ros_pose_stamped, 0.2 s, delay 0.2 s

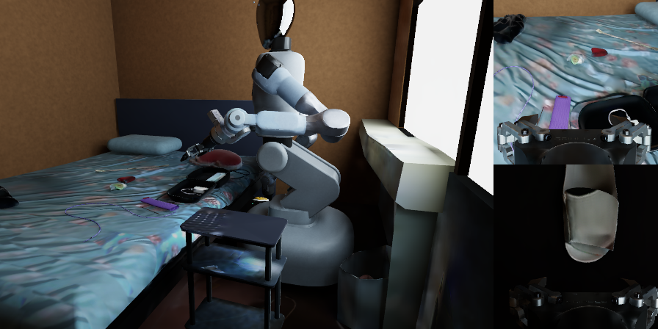R 123 -356 82, 3 -18 -98, -99 10 -5, 103. L 301 338 610, 79 -20 -58, -24 -97 0, 103. Camera -311 1486 905, 29 -93 -24, -95 -30 0
right_pose: {position: {x: 0.1228, y: -0.3558, z: 0.0817}, orientation: {x: 0.665, y: -0.741, z: 0.077, w: 0.051}}
right_gripper: {position: 0.1034}
left_pose: {position: {x: 0.3006, y: 0.3377, z: 0.6096}, orientation: {x: 0.882, y: -0.109, z: 0.454, w: 0.058}}
left_gripper: {position: 0.1034}

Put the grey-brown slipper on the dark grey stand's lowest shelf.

right_pose: {position: {x: 0.1142, y: -0.3659, z: 0.0641}, orientation: {x: 0.662, y: -0.743, z: 0.079, w: 0.060}}
